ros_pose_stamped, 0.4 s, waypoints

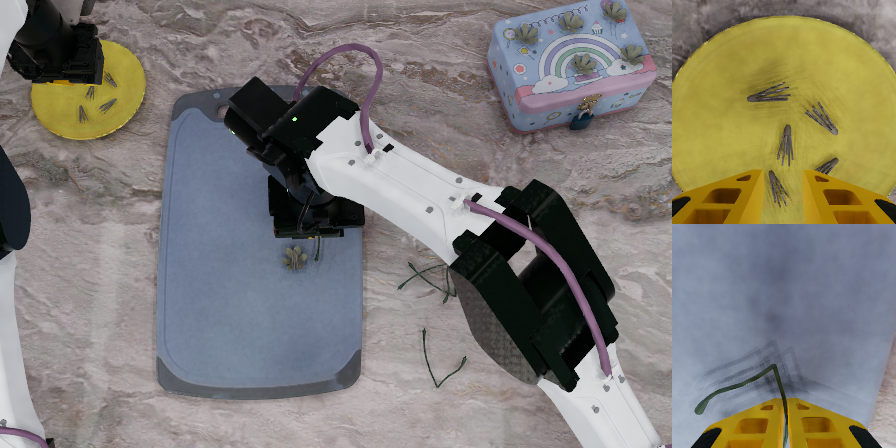R 321 31 28, 2 2 -100, 7 -100 -2, 2. L 516 335 48, 13 0 -99, -1 -100 0, 19. Camera -1 -10 871, 36 2 -93, 1 -100 -2
right_pose: {position: {x: 0.3213, y: 0.0313, z: 0.0280}, orientation: {x: -0.999, y: -0.032, z: -0.008, w: 0.009}}
right_gripper: {position: 0.0020}
left_pose: {position: {x: 0.5159, y: 0.3349, z: 0.0484}, orientation: {x: -0.998, y: 0.007, z: -0.065, w: 0.002}}
left_gripper: {position: 0.0191}

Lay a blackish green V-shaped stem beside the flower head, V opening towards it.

right_pose: {position: {x: 0.3183, y: 0.0283, z: 0.0184}, orientation: {x: -0.999, y: -0.034, z: 0.001, w: 0.000}}
right_gripper: {position: 0.0143}
left_pose: {position: {x: 0.5161, y: 0.3349, z: 0.0487}, orientation: {x: -0.998, y: 0.007, z: -0.066, w: 0.002}}
